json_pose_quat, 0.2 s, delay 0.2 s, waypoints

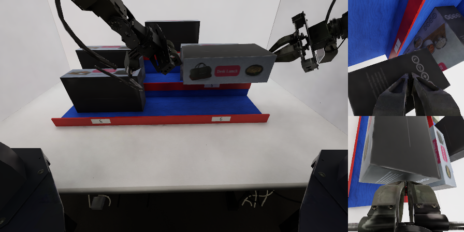R 360 -265 187, 49 65 -58, 79 -6 60, 0. L 364 -4 181, 52 -60 -60, 84 25 48, 0. Camera -95 5 317, 80 1 -60, 1 -100 -1
{"right": {"position": [0.360, -0.265, 0.187], "rotation": [0.019, -0.566, -0.686, -0.457], "gripper": 0.000}, "left": {"position": [0.364, -0.004, 0.181], "rotation": [0.444, 0.611, 0.654, -0.046], "gripper": 0.000}}

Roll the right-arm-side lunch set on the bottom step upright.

{"right": {"position": [0.349, -0.233, 0.187], "rotation": [0.224, -0.762, -0.452, -0.407]}, "left": {"position": [0.345, -0.028, 0.188], "rotation": [0.383, 0.315, 0.833, -0.244]}}
